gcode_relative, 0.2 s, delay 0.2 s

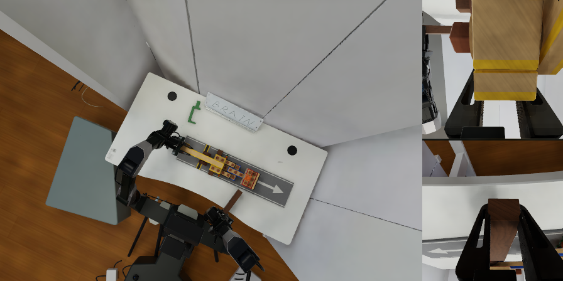R 123 -181 55, 24 -7 -97, 23 97 -1, 30. L 356 134 127, 0 -87 -49, 100 0 0, 31. Camera 330 -4 1430, 10 4 -99, 41 -91 0

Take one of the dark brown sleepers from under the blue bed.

T1 G91 G1 X4.3 Y-10.6 Z2.9 A-0.5 B0.1 C-7.8 S0.0
T2 G91 G1 X-0.1 Y0.2 Z0.0 A0.0 B0.0 C0.0 S0.0
